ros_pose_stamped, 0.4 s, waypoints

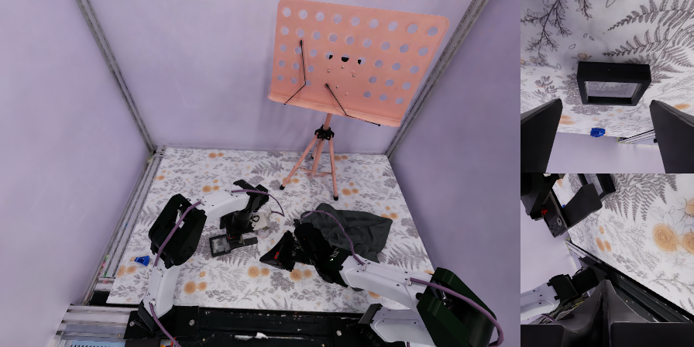R 183 7 114, 33 74 -58, -24 -53 -81, 0. L 277 146 45, -6 21 -98, -93 -36 -2, 84. Camera -105 18 875, 64 2 -77, 4 -100 1
right_pose: {position: {x: 0.1828, y: 0.0074, z: 0.1138}, orientation: {x: -0.870, y: 0.187, z: -0.096, w: 0.445}}
right_gripper: {position: 0.0000}
left_pose: {position: {x: 0.2769, y: 0.1458, z: 0.0453}, orientation: {x: -0.819, y: 0.563, z: 0.085, w: 0.071}}
left_gripper: {position: 0.0838}

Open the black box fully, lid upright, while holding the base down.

right_pose: {position: {x: 0.1829, y: 0.0075, z: 0.1140}, orientation: {x: -0.870, y: 0.187, z: -0.096, w: 0.446}}
left_pose: {position: {x: 0.2784, y: 0.1381, z: 0.0287}, orientation: {x: -0.817, y: 0.568, z: 0.084, w: 0.057}}
left_gripper: {position: 0.0840}
